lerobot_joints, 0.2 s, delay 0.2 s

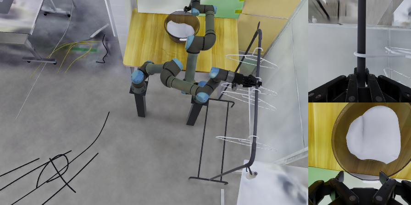R joints 95 -56 58 -110 -85 -10, 787 -76 282, 28 13 -95, -29 96 4, 88. L joints 331 -47 18 -151 -68 -90, -216 -588 756, -10 -99 -3, 0 3 -100, 20. Camera -1096 -58 2191, 40 8 -91, 18 -98 0
{"right_j1.pos": 95.0, "right_j2.pos": -56.0, "right_j3.pos": 58.2, "right_j4.pos": -110.1, "right_j5.pos": -84.9, "right_j6.pos": -9.6, "right_grip.pos": 100, "left_j1.pos": 331.4, "left_j2.pos": -46.7, "left_j3.pos": 18.4, "left_j4.pos": -150.7, "left_j5.pos": -67.6, "left_j6.pos": -90.2, "left_grip.pos": 23}

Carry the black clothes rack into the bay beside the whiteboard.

{"right_j1.pos": 95.0, "right_j2.pos": -56.0, "right_j3.pos": 58.2, "right_j4.pos": -110.1, "right_j5.pos": -84.9, "right_j6.pos": -9.6, "right_grip.pos": 100, "left_j1.pos": 331.4, "left_j2.pos": -46.5, "left_j3.pos": 18.3, "left_j4.pos": -150.9, "left_j5.pos": -67.5, "left_j6.pos": -90.2, "left_grip.pos": 0}
